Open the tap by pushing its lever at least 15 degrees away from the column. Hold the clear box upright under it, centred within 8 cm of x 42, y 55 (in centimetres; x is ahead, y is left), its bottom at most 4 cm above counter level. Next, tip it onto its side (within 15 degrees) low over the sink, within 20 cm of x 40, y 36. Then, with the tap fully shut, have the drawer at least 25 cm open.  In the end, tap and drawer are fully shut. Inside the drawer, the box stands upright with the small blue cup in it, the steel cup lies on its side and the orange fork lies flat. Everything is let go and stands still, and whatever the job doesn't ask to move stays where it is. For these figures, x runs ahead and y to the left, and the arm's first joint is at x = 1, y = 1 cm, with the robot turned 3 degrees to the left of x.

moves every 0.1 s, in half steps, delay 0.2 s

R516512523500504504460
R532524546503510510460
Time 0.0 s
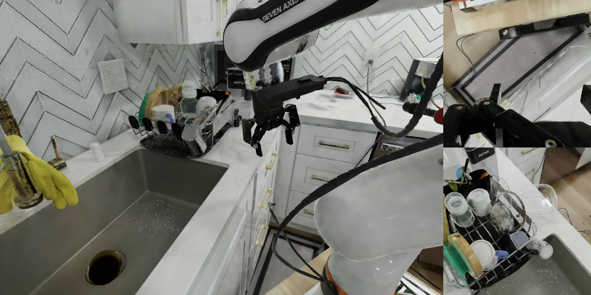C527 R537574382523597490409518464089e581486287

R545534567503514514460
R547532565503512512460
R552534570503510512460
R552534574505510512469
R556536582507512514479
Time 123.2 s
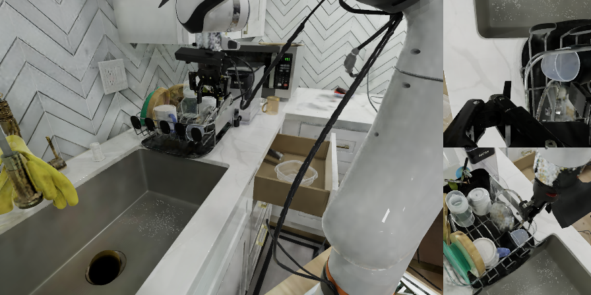C527 R489560439495600503410494543068e556480335

R454522528498510500500
R460522527498508500500
R462520525498508500500
R464518523500508502500
R465514521500508502500
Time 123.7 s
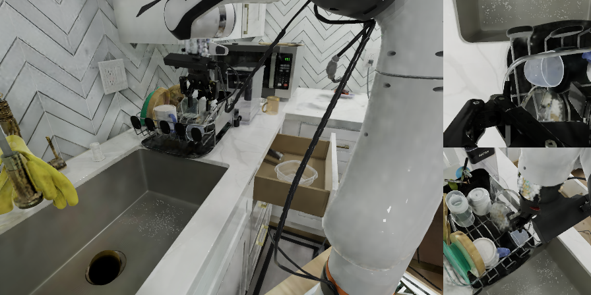C527 R481564442496600502411495545068e551482341

R467512519500508502500
R469512518500508502500
R469512518500508502500
R471512518500508502500
R475508514502508502500
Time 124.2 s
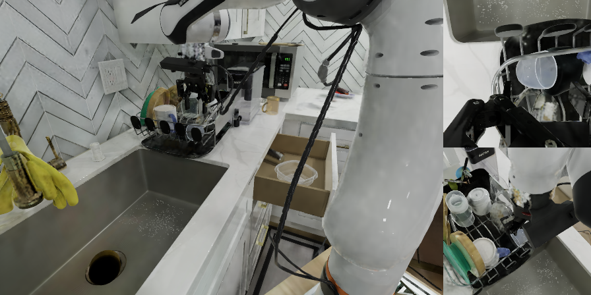C527 R478567444496600501411496545068e548483344

R479504512502508504500
R481502510502508504500
R485500507500508502500
R485500507500508502500
R486500507
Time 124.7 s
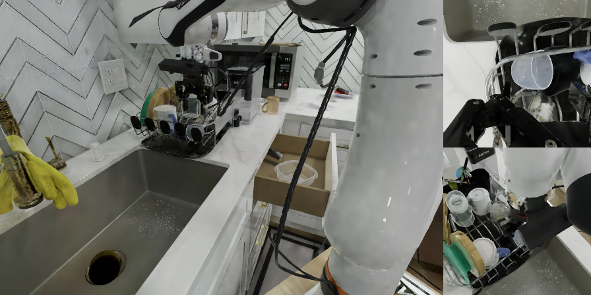C527 R477568446496600501411496546068e547484346

R490502505
R494502504
hold
hold
hold
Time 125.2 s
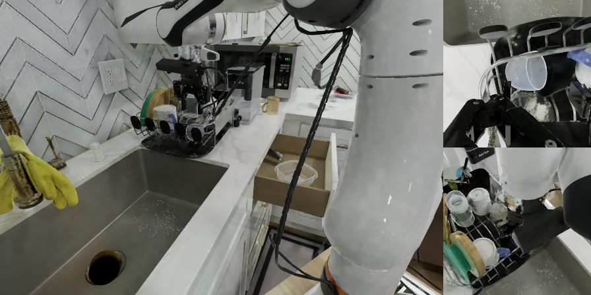C527 R475568446495600501413495549068e546485347

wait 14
R508526499
R512546501
R514562503
R510556503
R506550504
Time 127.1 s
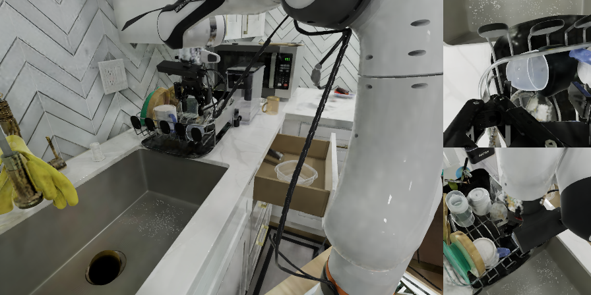C527 R476571447495600501413495549068e546485347

R502542504
R502538504
R502534502
R502532502
R502522502
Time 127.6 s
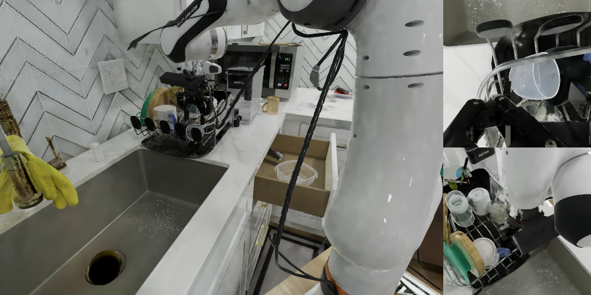C527 R477579447496600501413496549068e545486348

R500522502
R500522502
R500524502
R500524502
R500520502
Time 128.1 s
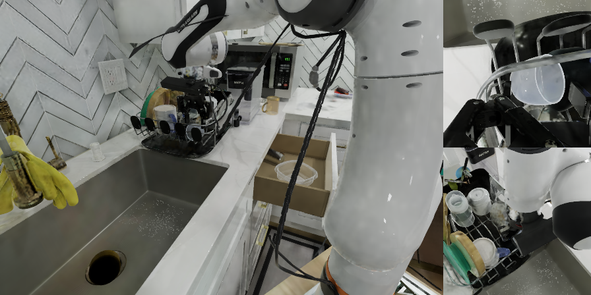C527 R477582447496600501413496549068e544486348

R502518502
R502518502
R502518502
R502516502
R502514502
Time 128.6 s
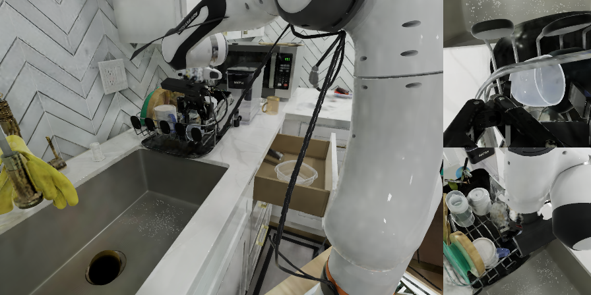C527 R477583447495600502413495549068e544486349

R504510500
R504510500
R504508500500500500481
R504506500500500500481
R504506500500500498483
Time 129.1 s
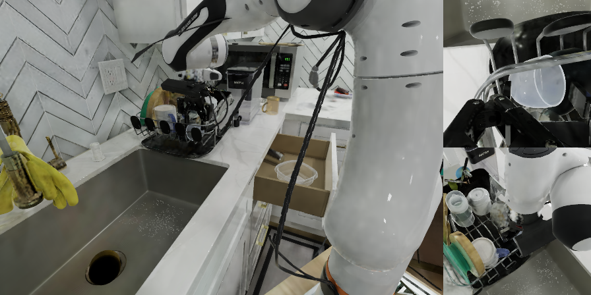C527 R476583447495600502413494549067e544486349

R502510500498498498493
R502510500500498498494
R502510500500498498494
R502510500500498498494
R502510500
R502510500
R502510500
R502510500
R502510500
R504492500498498498460
R504474502
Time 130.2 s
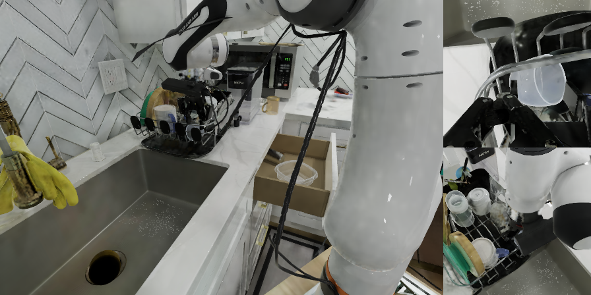C527 R477583447494600502413494549055e545486348

R508448505
R511422507
R515392507
R516370505
R521350490
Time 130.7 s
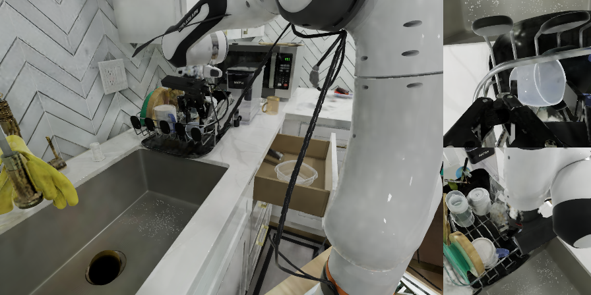C527 R476579448494600502413494548055e545486348

R522338478
R543370461500498496490
R566406451500496496490
R578442448500494496490
R596472444500494494490
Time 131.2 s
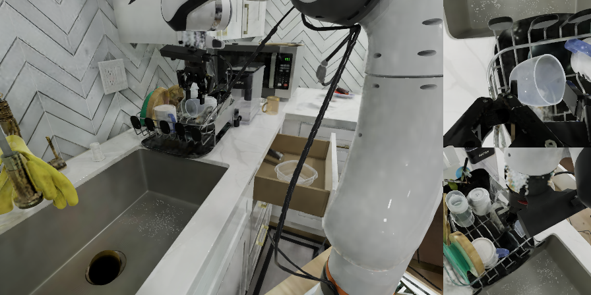C527 R479557447493600502412493547055e549483344

R604488440500492494490
R609494433500492494490
R592494443502494494490
R595496451504492496490
R597500456504490496490
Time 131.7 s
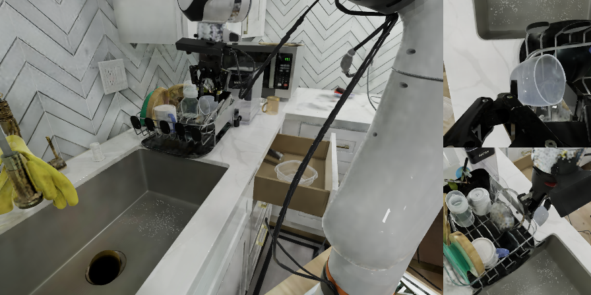C527 R492554439493600500410493544055e557480335

R603506462506488498490
R608514476506486500490
R609520484506484500490
R606522492506484500490
R601528504508484499490
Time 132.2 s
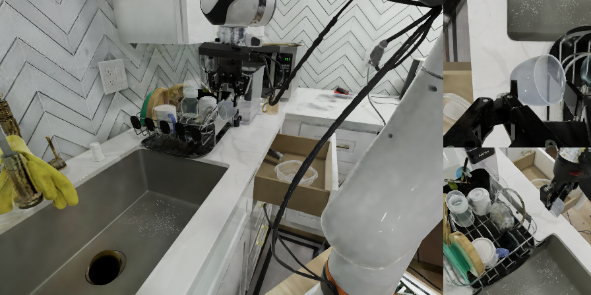C527 R507558433492600498408493538055e565478327

R595532515508482501490
R592534523508482501490
R572524519506486500490
R568524523504486500490
R566526529504484502490
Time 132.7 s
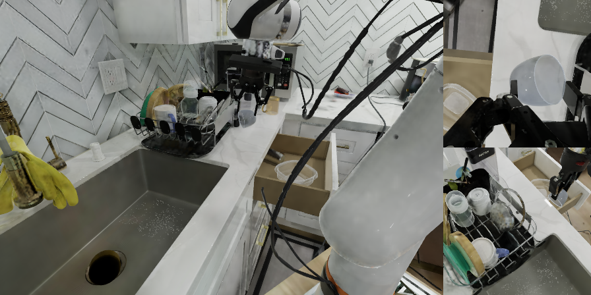C527 R524566435489599499405490528055e570478324

R573532537504482502490
R563528533504486502490
R563532535502486504490
R561534537502484504490
R567538543502482506490
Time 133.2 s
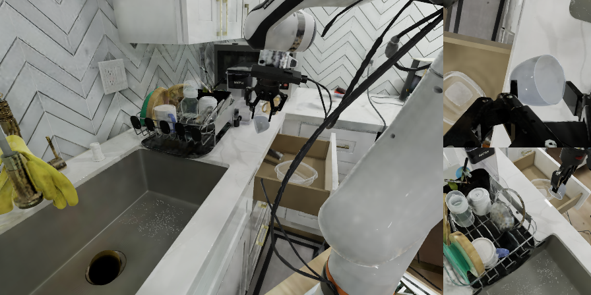C527 R536573440488599499403488519055e571478326

R559530538502486504490
R561532539502486504490
R561532543502484504490
R566536549502482504490
R558526546502486502490
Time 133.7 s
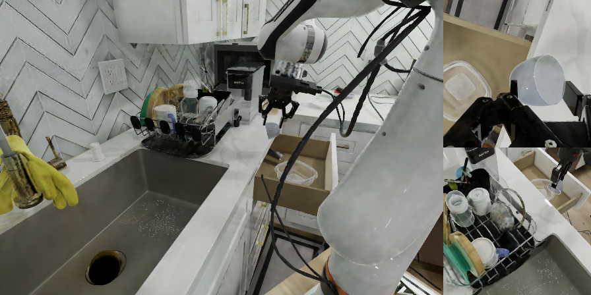C527 R547581445484599498402484509055e569479332

R560528550502486502490
R562530551502484502490
R568534555502482504490
R560528550500484502490
R562530551500484502490
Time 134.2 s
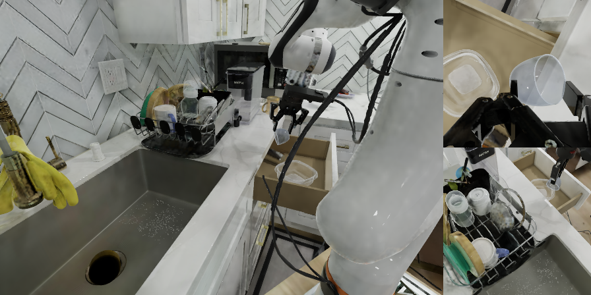C527 R558589450481598498402481500055e567480340

R562534553500482502490
R566538555500480504490
R556530548498484502490
R552536546498482504490
R546542545496480504490
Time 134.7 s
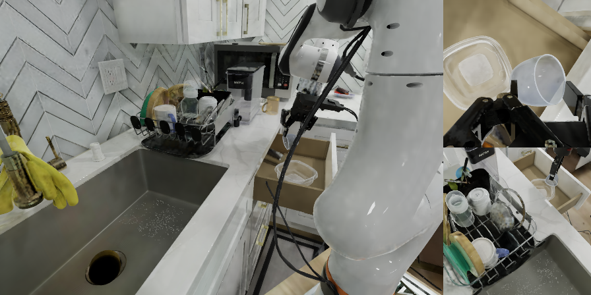C527 R571598457478598497403478490055e563484351

R548550544496478506490
R535536535494482506490
R529546536494482506490
R521554537495480508490
R521564539495478510490
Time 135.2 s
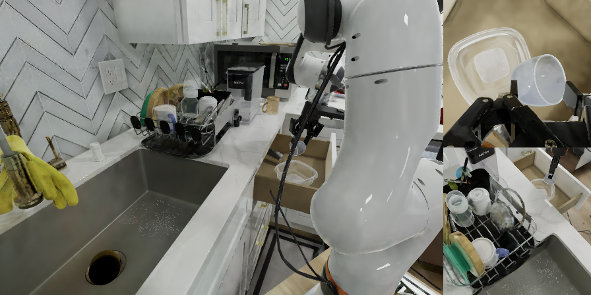C527 R581608462477597495405477480055e561490363

R514550531495482508490
R512556531495480508490
R506560532495480510490
R502570532495478510490
R500558530495482510490
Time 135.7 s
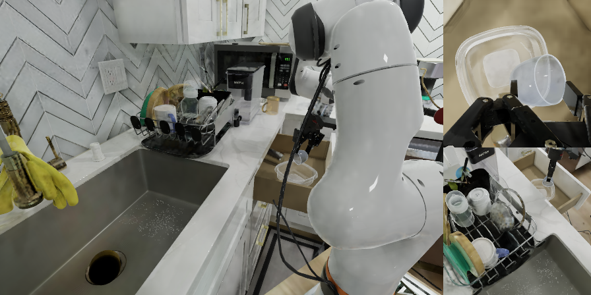C527 R586621465475596491408474471055e561498374

R500558528495482510490
R498550528495482510490
R498544528497484510490
R498536526497486510490
R496528524497488510490
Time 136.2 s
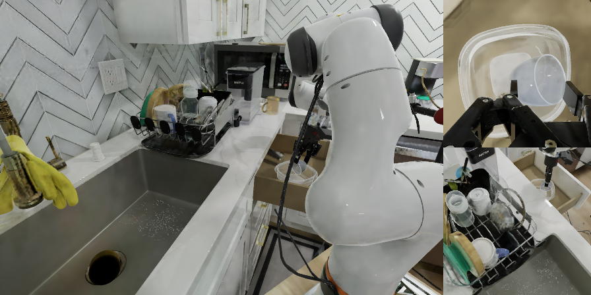C527 R588635467473595487412470462055e563507383

R494514523497492508490
R490508521497494508490
R487504519498496506490
R487502515498496506490
R487504515498498506490
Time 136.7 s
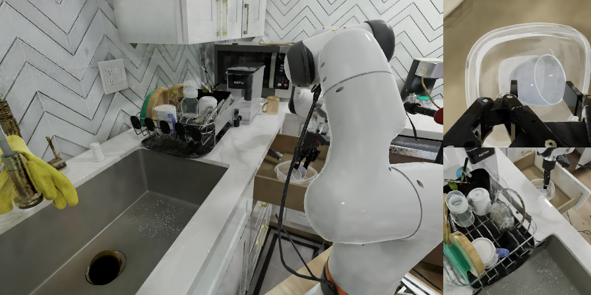C527 R589642469472595484415468458055e565514388

R489504515498498506490
R489504517500498506490
R491500517500498506490
R491494517
R491492517
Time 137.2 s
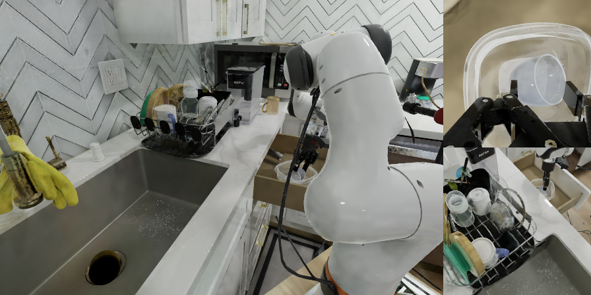C527 R588645468472594483415467458055e565516389

R489492517
R489492517
R489492517
R493492515
R495492508
R498492502
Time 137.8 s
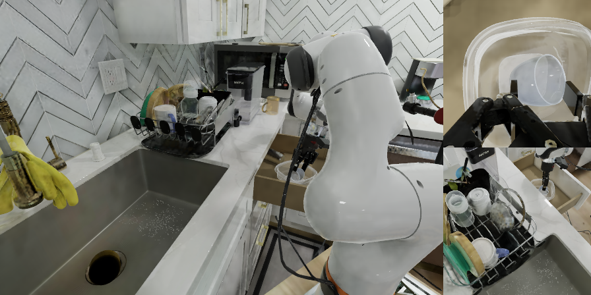C527 R588645470471594484416467457055e565516389

R498494498
R500496496
R500500496
R500500496
hold
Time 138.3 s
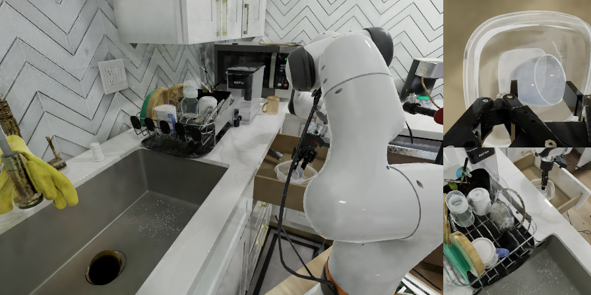C527 R587644471469594484417465457055e566517390

hold
R500500498500500498515
R500500498500500498515
R500500498500500498515
R502500498500500498510
hold
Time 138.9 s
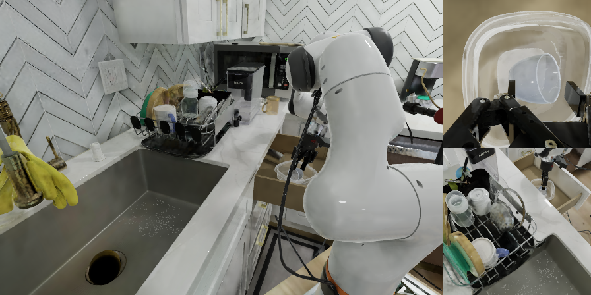C527 R587644471469594484417465457064e566517390

hold
hold
hold
hold
hold
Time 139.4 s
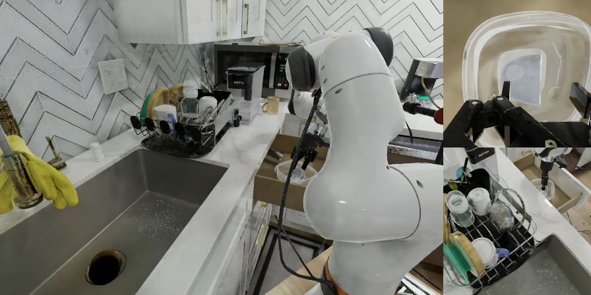C527 R587645471469594484417465457070e566516389

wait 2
R506458496504492494500
R514416493509484485500
R517376493515478481500
R517350489516476479500
R525354480519472483500
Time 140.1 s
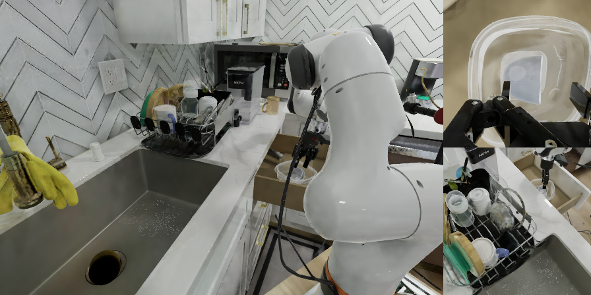C527 R589640471475595483417470453070e566514387

R536370473519468483500
R560410467517464487460
R576442466515460489460
R570470469512466493462
R576488472510466495472
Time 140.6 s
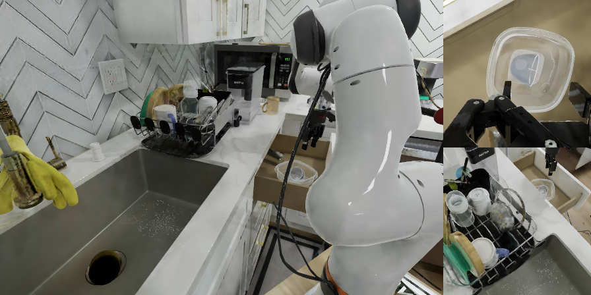C527 R596616470490599489424486436063e564500376

R582496476510464497481
R591500477512462497491
R597498479512460497500
R598496476512460497500
R595494479512460497500
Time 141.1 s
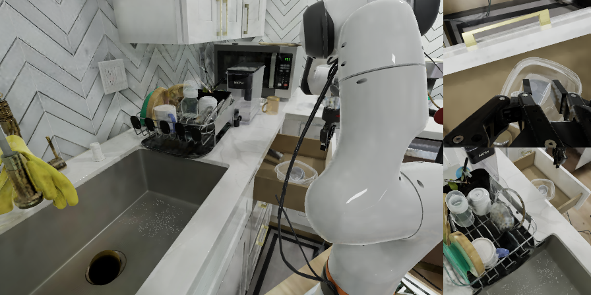C527 R612615465497600493439492421029e567497372

R583510482510464497500
R569524485510468497500
R549528488508476497500
R528538496506484500500
R514542503504490500500
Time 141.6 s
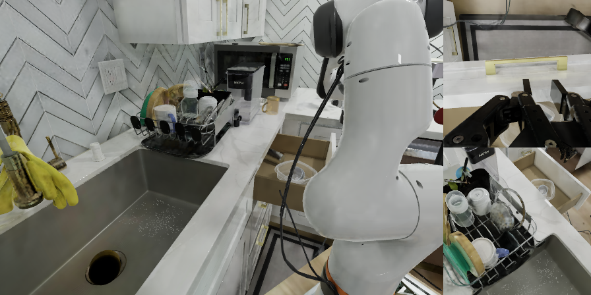C527 R628616461500600497456498410029e572497372

R507542508504492502500
R505538510504494502500
R507534510504496502500
R509528509504496504500
R507526510504498504500
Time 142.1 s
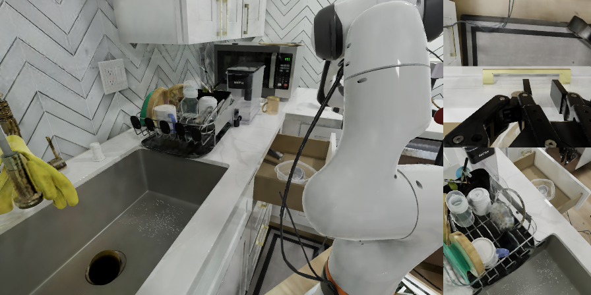C527 R630622460502600497460498408029e573498373

R507526510506498504500
R507524512506498504500
R505520512506498506500
R505514510506498506500
R505510510506498506500
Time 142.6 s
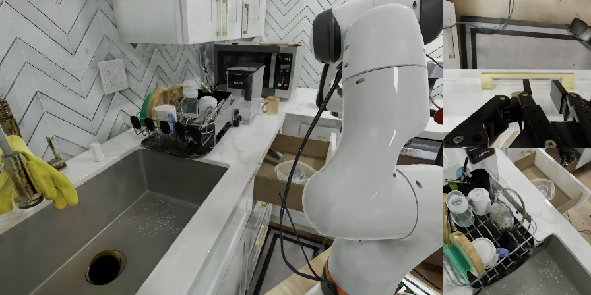C527 R630626460503600497460498408029e573500375

R507506510506498504500
R505506510506498504500
R505506510504498506500
R505506508
R504506506
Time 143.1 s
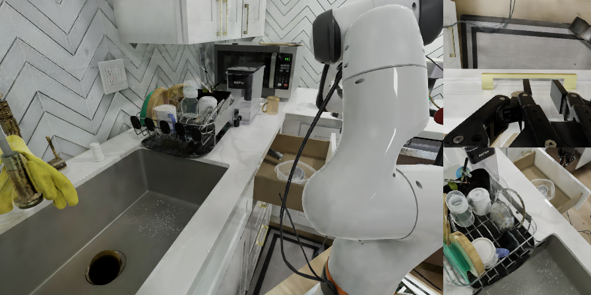C527 R630627460502600498461499408029e573500375

R504502506
R501500508
R499498508
R498498506
hold
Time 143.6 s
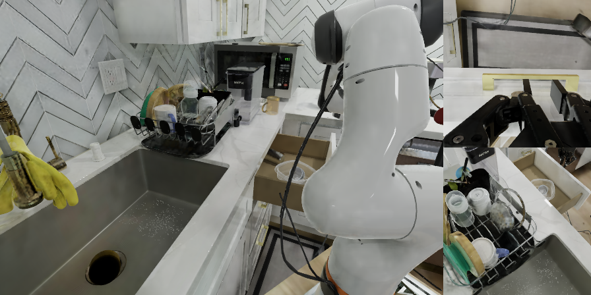C527 R631628461500600499461499408029e574500376

hold
hold
hold
hold
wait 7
R484498505502502504500
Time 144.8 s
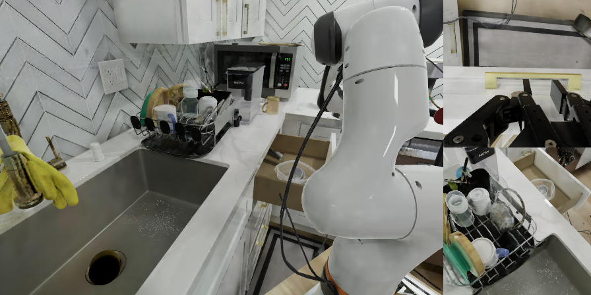C527 R630628462500600499462500408029e574501376

R469498512504502506500
R442500525507500512500
R418500532507500517500
R405498537510498521500
R391496542510498525500
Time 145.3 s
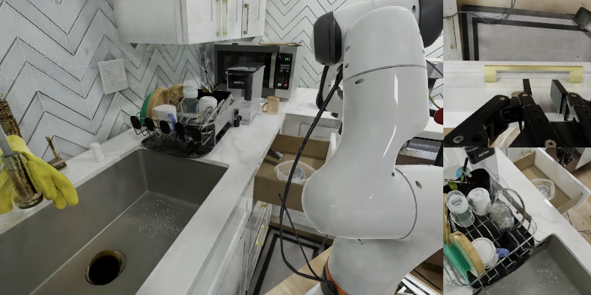C527 R627628463497600501461500408029e574501376

R389496543510498523500
R383494545512496525500
R383494545512496525500
R397492538512496523500
R397492538512496523500
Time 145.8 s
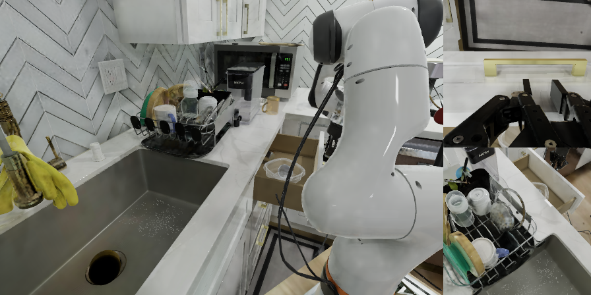C527 R613629469486599505460499408030e573501377

R399492538512496523500
R406492535510496521500
R402494536510496523500
R399494538510496523500
R407496537510496523500
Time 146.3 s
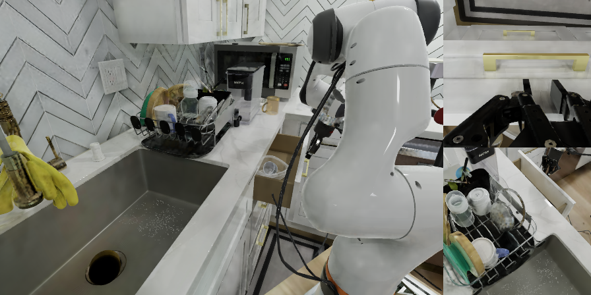C527 R596629476474596511460499408030e573502377

R401498540510496523500
R397498542512496523500
R405500539510496521500
R407500539510496521500
R415500537509496517500
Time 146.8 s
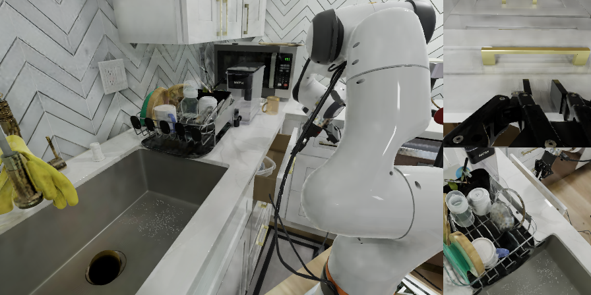C527 R581629482462591516460499408030e572503378

R424500532509496515500
R442500525507496512500
R452500522505498508500
R459502519504498506500
R465502517
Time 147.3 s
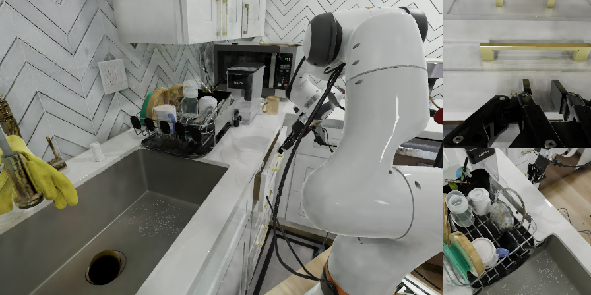C527 R569628487453586519460499408030e572504380

R471502514
R471502514
R469502514
R467502515
R463502517
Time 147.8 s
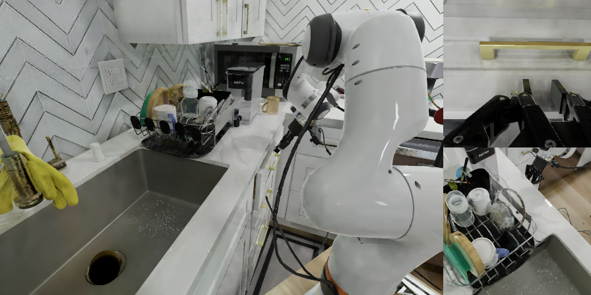C527 R565628488452586519461499408030e571505381

R465502517
R469504514
R473504512
R479504512
R481504510
